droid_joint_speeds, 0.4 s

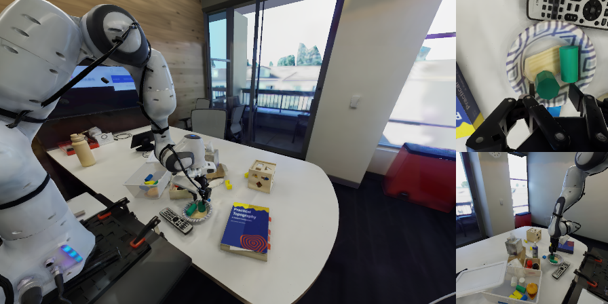R joints -11 38 -2 -137 9 175 -22, 450 -105 81, 0 1 -100, 0 100 1, 52. Camera -7 -537 643, 78 45 -43, 50 -87 -1

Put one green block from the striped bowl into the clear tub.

[0.03, 0.15, 0.00, 0.12, 0.13, 0.03, 0.30, 0.39]
